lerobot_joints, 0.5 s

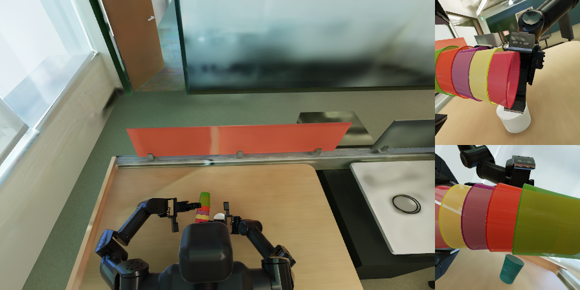R joints -13 -21 39 -74 -66 37 53, 361 51 176, 4 100 6, 41 4 -91, 76. L joints -34 42 -50 -82 -81 -49 18, 446 48 221, 17 -92 -34, 31 38 -87, 107. Camera -94 -27 1415, 64 -3 -77, -4 -100 1
{"right_j1.pos": -13.3, "right_j2.pos": -21.1, "right_j3.pos": 39.0, "right_j4.pos": -73.9, "right_j5.pos": -65.8, "right_j6.pos": 37.3, "right_j7.pos": 52.6, "right_grip.pos": 71, "left_j1.pos": -33.7, "left_j2.pos": 42.0, "left_j3.pos": -49.6, "left_j4.pos": -81.7, "left_j5.pos": -81.0, "left_j6.pos": -48.6, "left_j7.pos": 18.1, "left_grip.pos": 100}

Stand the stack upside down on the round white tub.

{"right_j1.pos": -10.3, "right_j2.pos": -23.8, "right_j3.pos": 38.5, "right_j4.pos": -77.7, "right_j5.pos": -60.8, "right_j6.pos": 28.4, "right_j7.pos": 51.5, "right_grip.pos": 59, "left_j1.pos": -29.6, "left_j2.pos": 52.9, "left_j3.pos": -47.7, "left_j4.pos": -86.4, "left_j5.pos": -81.7, "left_j6.pos": -48.8, "left_j7.pos": 25.7, "left_grip.pos": 100}
